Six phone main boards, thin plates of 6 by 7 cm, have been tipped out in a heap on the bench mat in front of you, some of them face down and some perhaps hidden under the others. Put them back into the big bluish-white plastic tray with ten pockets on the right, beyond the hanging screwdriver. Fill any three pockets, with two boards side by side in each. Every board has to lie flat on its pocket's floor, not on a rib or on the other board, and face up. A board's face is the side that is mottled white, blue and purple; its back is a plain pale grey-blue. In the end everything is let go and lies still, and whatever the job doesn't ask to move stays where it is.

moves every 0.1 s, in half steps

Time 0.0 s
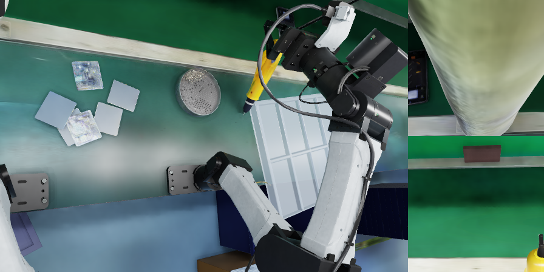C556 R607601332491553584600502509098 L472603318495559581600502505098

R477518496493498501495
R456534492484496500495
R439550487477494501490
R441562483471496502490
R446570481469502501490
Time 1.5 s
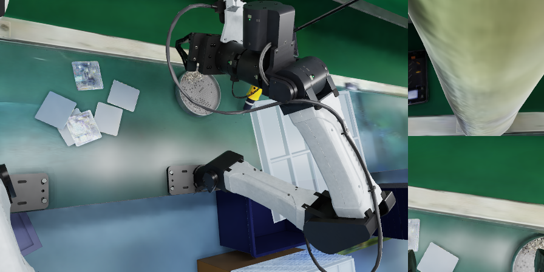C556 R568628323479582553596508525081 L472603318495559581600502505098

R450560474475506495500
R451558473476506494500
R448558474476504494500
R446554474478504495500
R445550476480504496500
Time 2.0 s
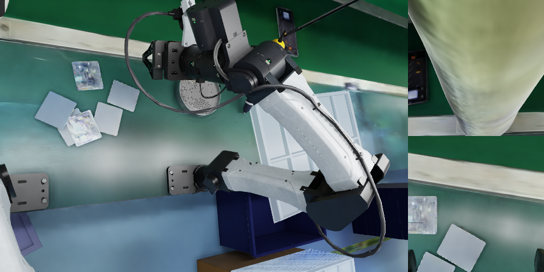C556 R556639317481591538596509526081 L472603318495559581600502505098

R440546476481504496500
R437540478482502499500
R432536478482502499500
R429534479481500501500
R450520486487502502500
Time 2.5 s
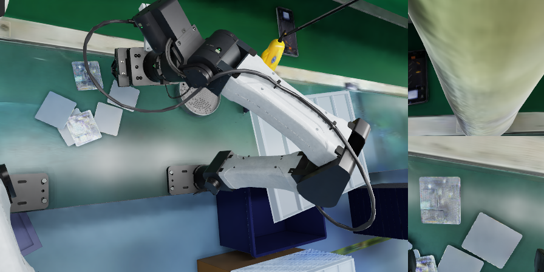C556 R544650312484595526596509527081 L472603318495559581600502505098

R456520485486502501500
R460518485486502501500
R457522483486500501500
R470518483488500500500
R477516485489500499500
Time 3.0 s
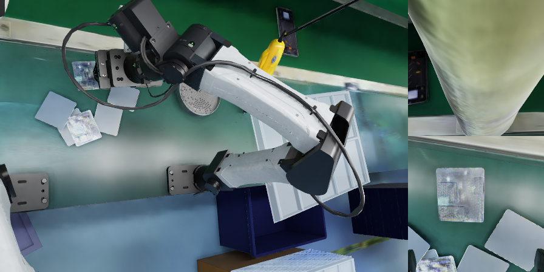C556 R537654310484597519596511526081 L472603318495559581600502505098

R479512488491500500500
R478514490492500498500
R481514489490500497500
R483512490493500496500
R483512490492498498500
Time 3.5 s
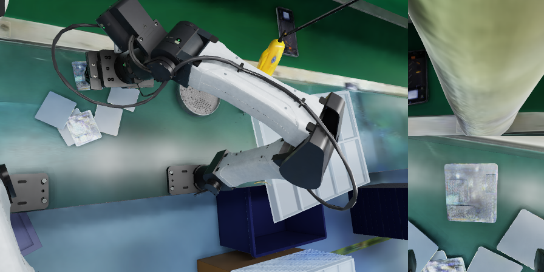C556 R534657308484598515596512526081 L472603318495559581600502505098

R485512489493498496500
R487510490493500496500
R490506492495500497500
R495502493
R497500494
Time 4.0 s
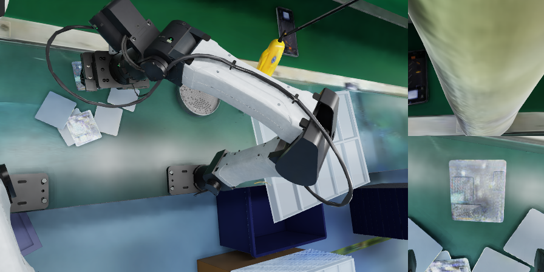C556 R532658308484598512596512526081 L472603318495559581600502505098

R497500496
R497500496
R498502495
R503502495
R503502495
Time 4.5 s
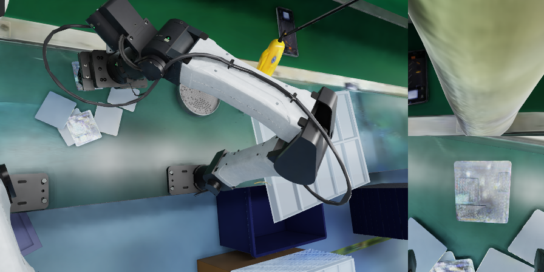C556 R531658308484598512596513526081 L472603318495559581600502505098

R504502497
hold
hold
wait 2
R494520515497498494500
R487542532494494485500
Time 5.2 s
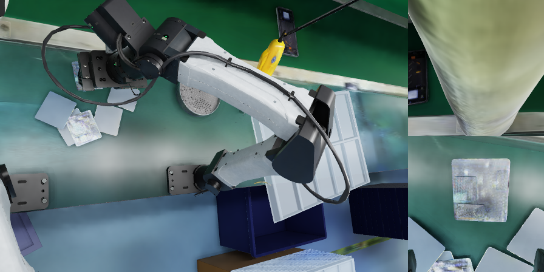C556 R531660308486599510596511526081 L472603318495559581600502505098

R486558538491496483500
R490564538491498483500
R502558529490502485500
R502556522492502486500
R505544512492500489500
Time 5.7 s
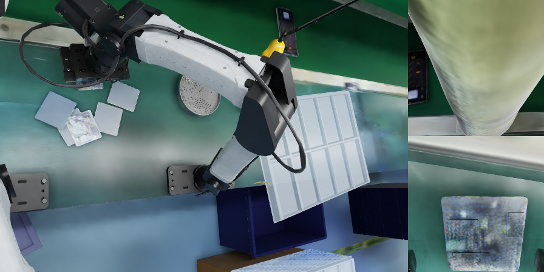C556 R528673313497600503597502525081 L472603318495559581600502505098

R508536507494498490500
R508520507497498494500
R508512507
R508508507
R510508506
R510508506
R510508506
R510508506499500497495
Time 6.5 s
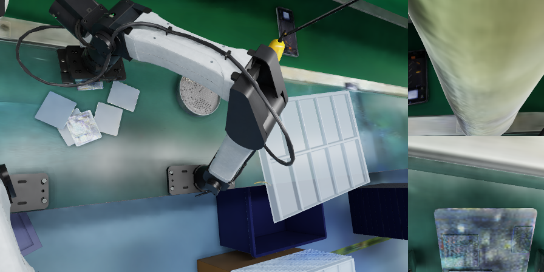C556 R528676313500600501597500525080 L472603318495559581600502505098

R510508506499500497495
R509508505499500497490
R507508504499498497490
R503508502499498497490
R499508502500498500490
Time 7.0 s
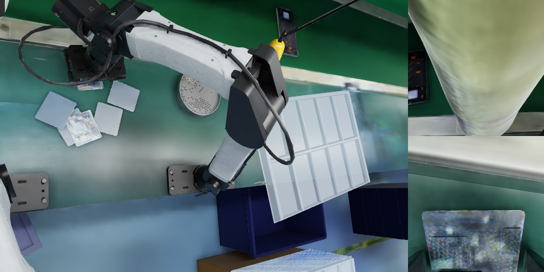C556 R529676314501600501597499526064 L472603318495559581600502505098

R497506501500500500490
R498506499500500500490
R499506497498500499490
R498506499499500502495
R498506499499500502495
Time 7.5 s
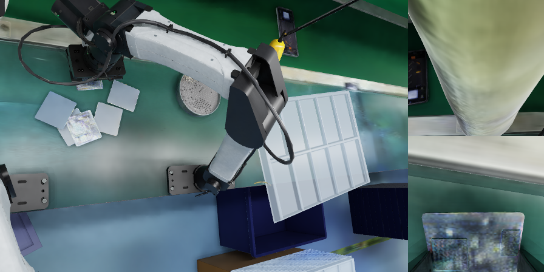C556 R529676314501600501597499526057 L472603318495559581600502505098

R496490500503502504495
R494474503505502507505
R493448505508502514500
R492420510513504518500
R506396506515508522500
R524380502513512521500
R543382492511516517500
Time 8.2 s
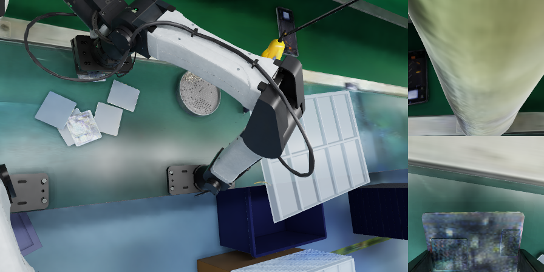C556 R529665316491599509597506524057 L472603318495559581600502505098

R556394486507518513500
R567408478504520509500
R572412474502522508500
R576416474502522508500
R577418472502522508500
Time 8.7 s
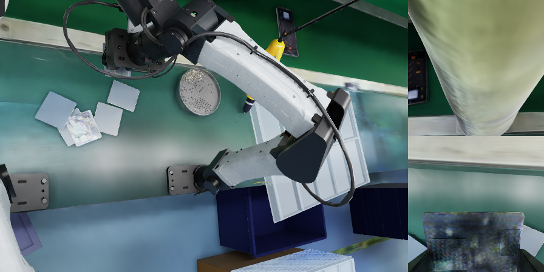C556 R539649315486598514598512514057 L472603318495559581600502505098

R583426471502524505500 L518518485495514509495
R585432467502524505500 L534534471490526517495
R590442466500526504500 L549550461489540524500
R595448466501526503500 L558552457487546527500
R597456469499528502500 L558554461487550527500
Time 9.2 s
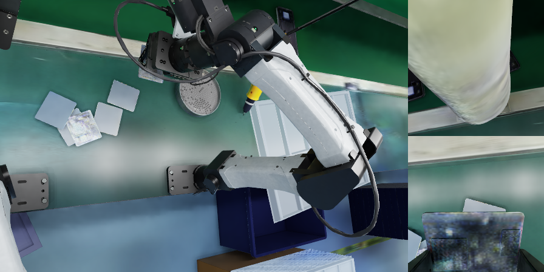C556 R554639313486597518599515499057 L477610313500563578598513489094

R600462473498528499500 L560554467487552527500
R600472476495528497500 L556556469485554526500
R600480476493528496500 L555556471485554526500
R600486476491528495500 L555554471488554525500
R598490477494526494500 L553554470488554525500
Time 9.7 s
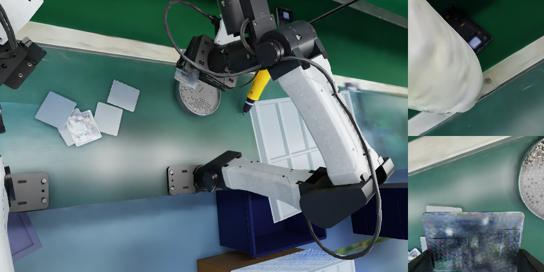C556 R573636314492598517597512477057 L487620308513570570586527457094

R596492476494524494500 L551554471488554525500
R594494475496524495500 L548552472488552525500
R593492472497524496500 L546554471489552524500
R592492471499524497500 L542556471488552525500
R589492467501524498500 L538556469488550525500
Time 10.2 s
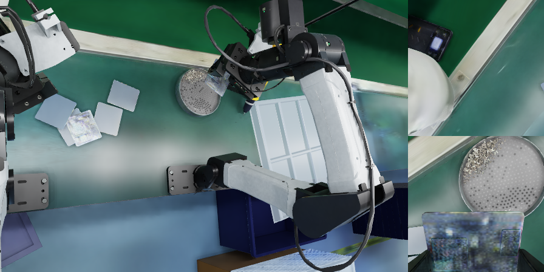C556 R593636313498599515590508457057 L496630304523577560562536430094

R587492466502524497500 L537556470488550525500
R583494462504522497500 L534558468486550524500
R580496462506522497500 L529560468485548526500
R580498462506524497500 L527560467485550526500
R579498466507524495500 L527558467485550526500
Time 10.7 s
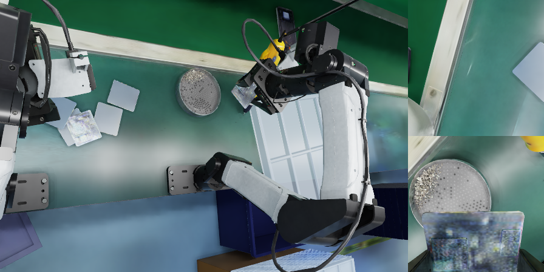C556 R612637309504599516578507438057 L504640300528584546531538413094

R577502469506524494500 L525556468487548527500
R575504473507524492500 L524554470487548527500
R576506478507524492500 L519550470488548525500
R579506482508524490500 L516548475490548526500
R580510487507524492500 L516546475490548526500
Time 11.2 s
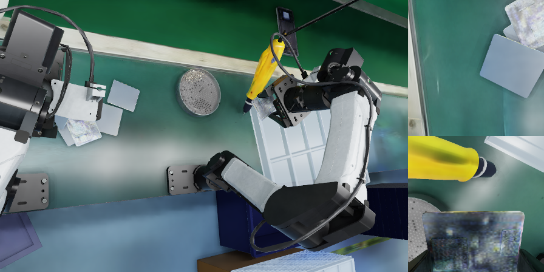C556 R629639305510598515563505422057 L509649295526592531496533406094

R580516492505524491500 L516544475491550525500
R579520498507524492500 L513546477488548525500
R579522503507524492500 L510548478486546524500
R579524510509526491500 L504534484489532519500
R578526516509528491500 L500518488494518510500
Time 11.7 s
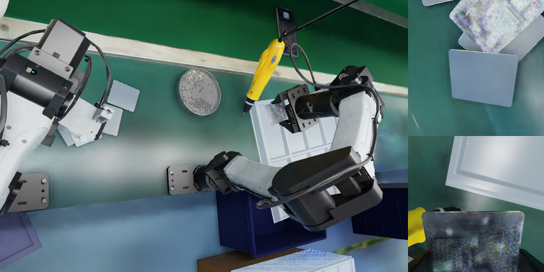C556 R646646304513598512547505412057 L513658292519597516466522409094

R552514513509520491500 L497506494499508506500
R546512516509520491500 L498504492
R542510514509520491500 L498504492
R545514514508522493500 L497504489
R534508510507518495500 L497504489
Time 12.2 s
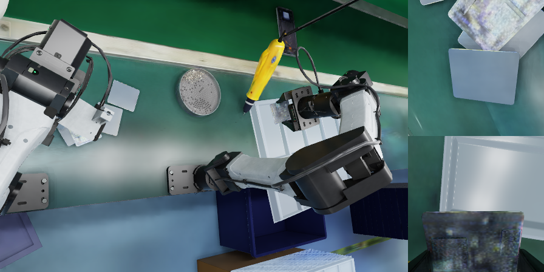C556 R655652307515598513537506407057 L513658292518597517464523410094

R526504510507516495500 L497504489
R520502509507516495500 L498502492
R518504508507514495500 L497500494
R517502507505514496500 L498500495
R515502506505512496500
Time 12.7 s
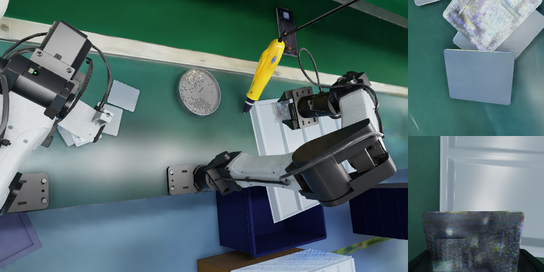C556 R659655309516598513532507405057 L513658291518597516463521410094

R514502503504512497500
R514500503505512496500
R512498502505512496500
R510494503505510496500
R505492498505508496500
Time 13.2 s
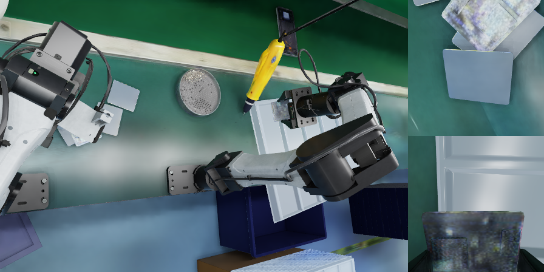C556 R661657310516598513528508404057 L513658291518597516463521410094

R504488497502506497500
R501488498502506497500
R499488497502504497500
R499486497502504497500
R499486497
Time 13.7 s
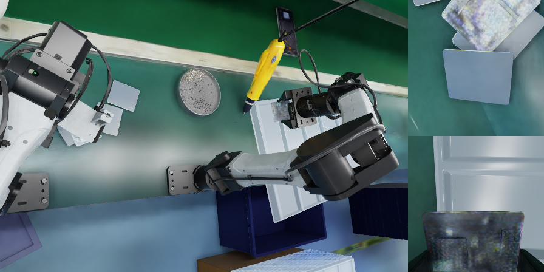C556 R662658310517598513527508404058 L513658291518597516463521410094

R499486497
R499488497
R498490499
R498496499
hold
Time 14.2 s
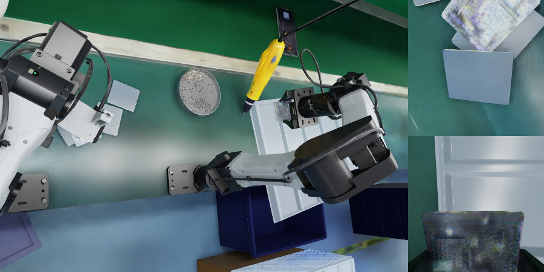C556 R662656310518597513526508404058 L513658291518597516463521410094

hold
hold
hold
R502506501499498502500 L503506504505500496500
R505512498495494504500 L506514506508498493500
R505518498494496506500 L509518509509498491500
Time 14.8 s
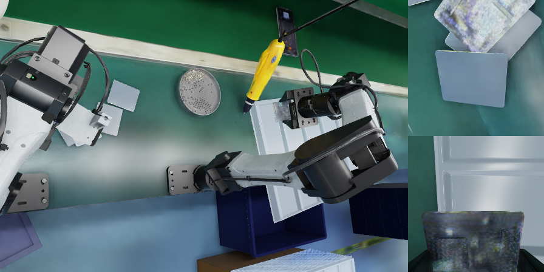C556 R662656310518598513526508404058 L512660290518597516463522410094

R508522498493496508500 L512514516512498491500
R512522500493498508500 L516512520508500490500
R513520501494500506500 L516512520505500491500
R512518502497500505500 L517514519497500494500
R512520502497500505500 L517516514490500497500
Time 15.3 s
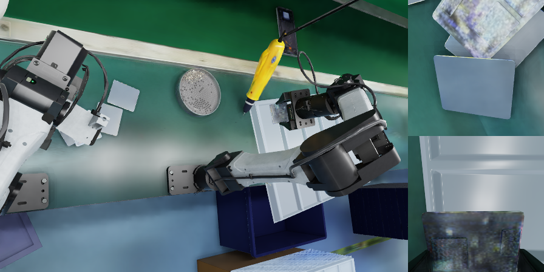C556 R662660309514599509525505403058 L513664291518597516463522410094

R514520503496500507500 L516518511487500499500
R514522503496500507500 L516512513487502499500
R513520505496498507500 L518506517489502499500
R511520504497498505500 L519504520490500497500
R511520504497498505500 L520506518489502499500
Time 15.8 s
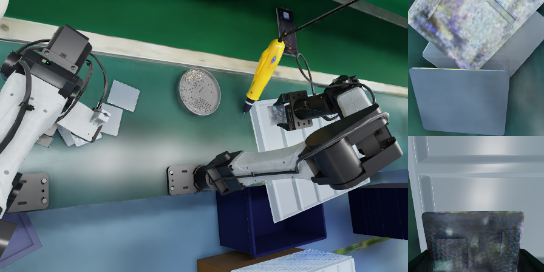C556 R663664309510599506524503403058 L513669291514599504462509408094

R510520503496498507500 L519508515489502499500
R511520504496500507500 L517510514488502500500
R510522506496498507500 L516512511487500499500
R509522505496498507500 L516510513489500499500
R508522502496498507500 L516506513492500498500
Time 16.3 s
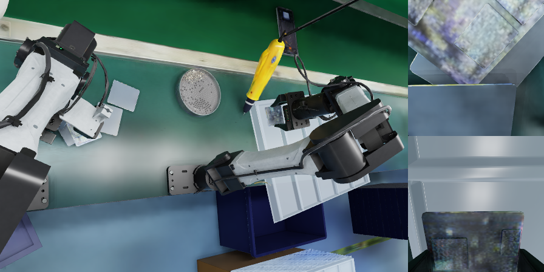C556 R663667309507600503524501403058 L514673291510599494460499408094

R508522502496500507500 L516498513
R508522502496500507500 L516494513
R507524504496498507500 L513494510
R505524503496498507500 L513494510
R505524503496498507500 L513494510
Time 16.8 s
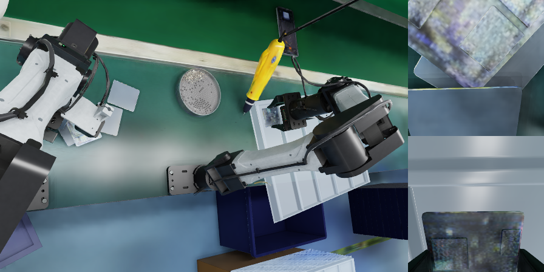C556 R663670308503600500524499403058 L515673292510599494460498408094

R507522504497498505500 L511496509
R507518504497498505500 L509498505
R507514504 L503498502501500498495
R507510504 L502498501501500498495
R507508504 L502498501501500498490
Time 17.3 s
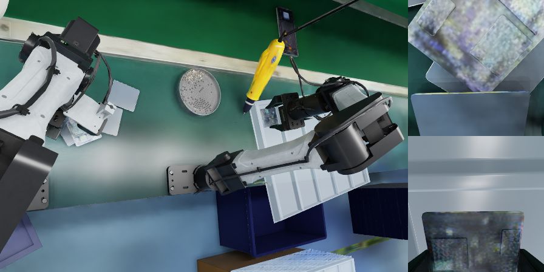C556 R663672308501600499524499403058 L516673293512599493460499408088

R507508504 L499498502500500500490
R503508502 L499500502502500501490
R500506500 L499500502502500501490
R500502500 L497500501500500500490
L498500499500500500490
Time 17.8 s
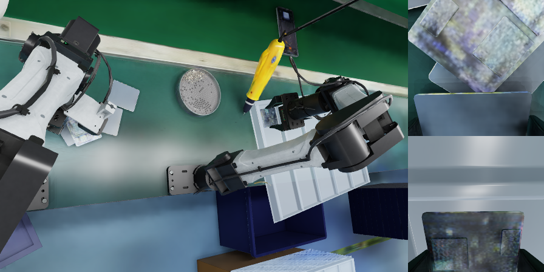C556 R664673309501600498525498403058 L516673293512599494460499408069

L498500499500500500490
L498500499500500500490
L498500499500500500490
L498500499500500500495
L498500499500500500495
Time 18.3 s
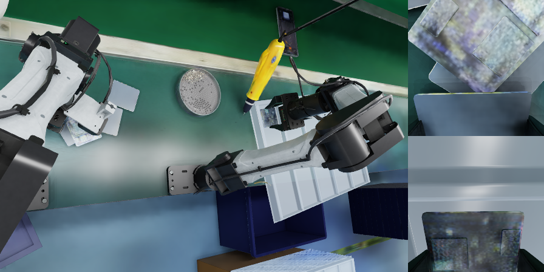C556 R664673309500600498525498403058 L516673293512599494460499408065

L498500499500500500495
L498500499500500500505
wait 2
R500500500500500500514 L501490503505500498500
R500500500500502500509 L502480508512498495500
L506462515518498492500
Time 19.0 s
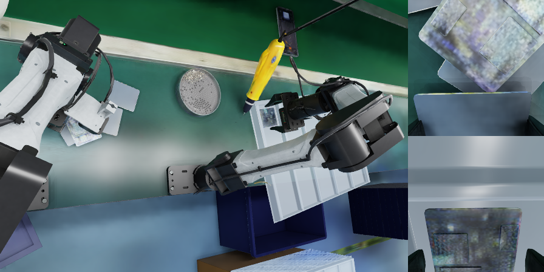C556 R664673309500600499525499403068 L517670294514599498460504408065

L506452517522496489500
R503484502503500495500 L509444512515494485500
R506468506508500490500 L514438508508490482500
R501442507514500487500 L519432504501488478500
R495416509519498483500 L523430499498488476500
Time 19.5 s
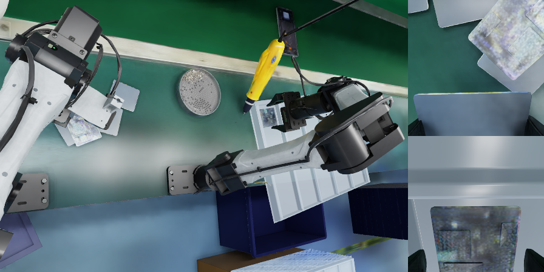C556 R665670310503600502525501403067 L519659297525596510464519409065

R476402505522496485500 L524430493496488475500
R456404501521494491500 L527430488495488472500
R438418495517492498500 L528430486492488468500
R428430490514490503500 L531430485492488466500
R416438490514488508524 L536434485489488462500
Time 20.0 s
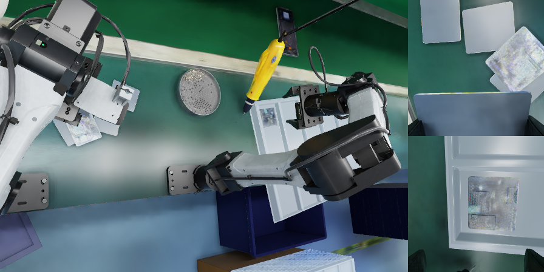C556 R660651311512598516527513405072 L523646295540591511473523407065

R410442489516488509524 L542438487489488457500
R405448486515486511513 L546448491489488455500
R402454487516484511500 L548456497490490453500
R399462487517484514500 L550464505490490453500
R396468490516482516500 L550474512492492452500
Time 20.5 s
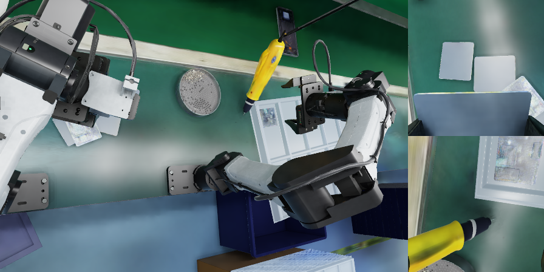C556 R645639309507595529534525409090 L530638294561579509485523404065

R391474494519480520500 L550482512493492450500
R389478498519480524500 L548484513493492450500
R387488501518478529500 L546476516494492449500
R389492507519478531500 L543468517497492448500
R388498513519476536500 L540462518497492448500
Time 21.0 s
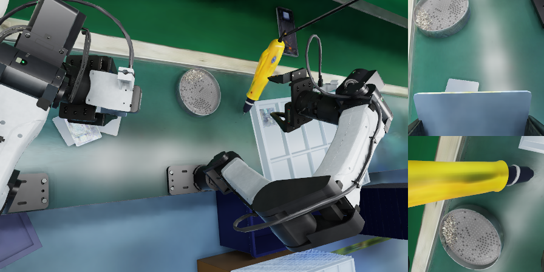C556 R627634310491591540542540419090 L537638294579561508496519402065

R388500516521478537500 L538456514497494448500
R389498518522478538500 L534450517495494447500
R389498518522478538500 L530448517494496449500
R393492520525478537500 L525444516494496449500
R395490519528478536500 L521440516496498450500
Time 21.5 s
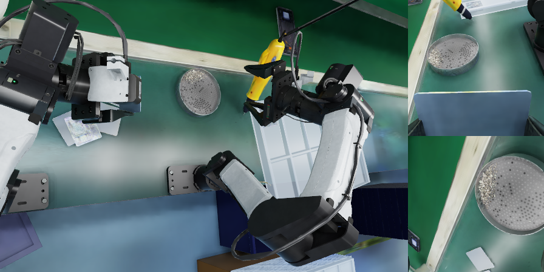C556 R607634313466582547543558430090 L542633295592537510506512401065

R395488515531478535500 L515438515496500450500
R396484511533478535500 L508436514497502452500
R396480506533476535500 L503436511498504455500
R399478505535474536500 L499436506499506461500
R401476502536472538500 L496438503499506465500
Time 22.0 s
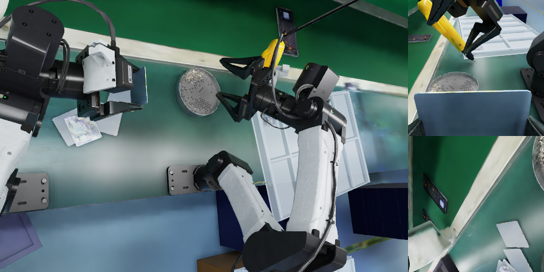C556 R588633313443564552540576449090 L542625297599513509509503400065

R404474499535472540500 L493440501499506469500
R408470497535470540500 L493454501503504479500
R412466494535468540500 L495466502505502487500
R415464492535466540500 L497478501507502492500
R420460487534466542500 L497488501505500496500
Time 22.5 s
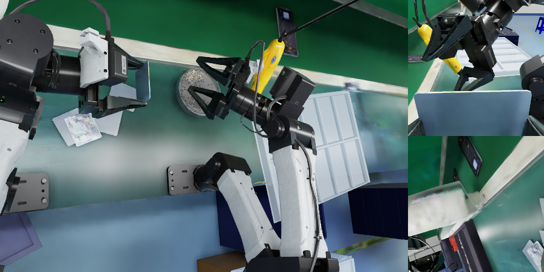C556 R571631311422541547528590468090 L542619296600503506506501400065

R425456483535464540500 L498496503
R429450479536462538500 L497498505
R433446472540458536500 L497500505
R437442465542458535500 L498500503
R442444456542458532500
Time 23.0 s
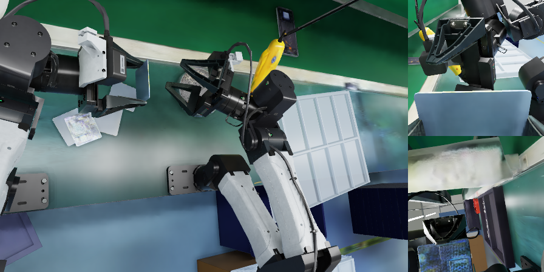C556 R558626306406516531513598487090 L542619296600501506506502400065

R448444453542460528500
R463446459537468523500
R469454465531472518500
R471464466524476514500
R470474467517478510500
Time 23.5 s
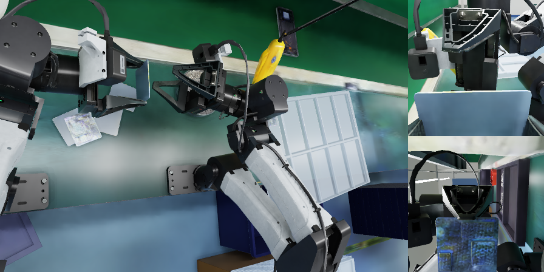C556 R550620300401503514503600500090 L542619296600501506506502400065

R475480470514480508500
R483486477512486507500
R486486481510488506500
R485486482509488505500
R482488483505488503500
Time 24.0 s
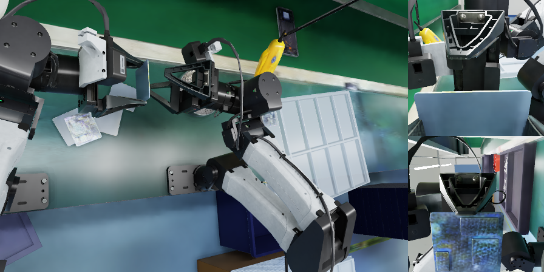C556 R547621298400502505502600498090 L542619296600501506506502400065

R480486487505488503500
R485480489510490503500
R492478493511494504500
R498478492513496505500
R499482490513496505500
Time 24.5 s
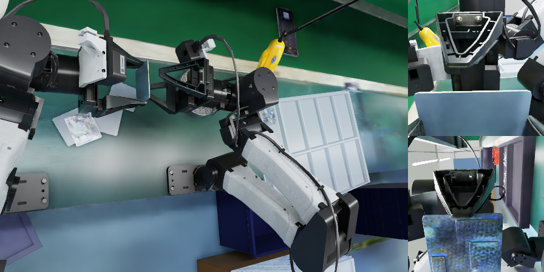C556 R545621298400503502503600496090 L542619296600501506506502400065

R499482490513496505500
R498482492511498504500
R498484492510498503500
R498488495507498504500
R499492497505500503500
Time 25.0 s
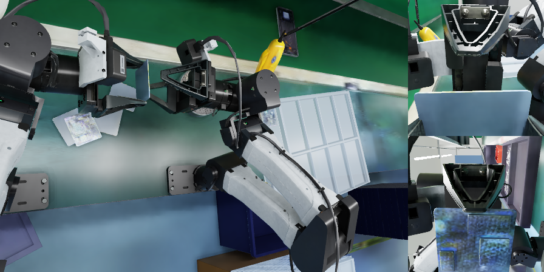C556 R545619297400501500501600501090 L542619296600502506506501400065

hold
hold
hold
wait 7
R489506496495494497500
R479510493491488495500
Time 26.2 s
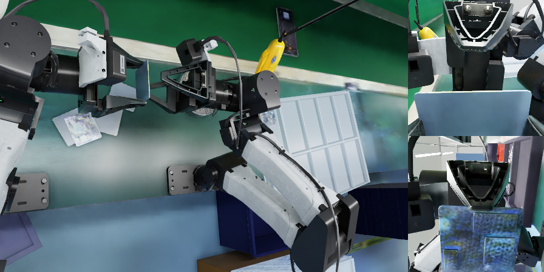C556 R544619296400501498501600501090 L542619296600502506506501400065

R475510495491488495500
R478500502495490497500
R484492505500492500495
R485488506502494501495
R491486504503496502490
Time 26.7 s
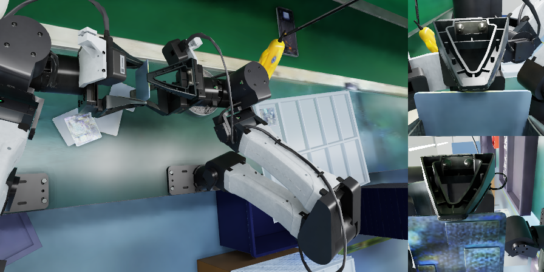C556 R540622295400503492503600495084 L542619296600502506506502400065

R495484504503498502491
R496484507505500503490
R498484508505500503490
R499486506505500503490
R499490506503500502490
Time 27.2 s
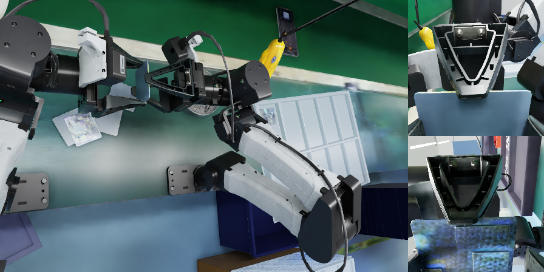C556 R540620295400502491503600496066 L542619296600502506506502400065

R499494502502500501490
R499496502500500500490
R500500500500500500490
R500502500498500499490
R500502500498500499495
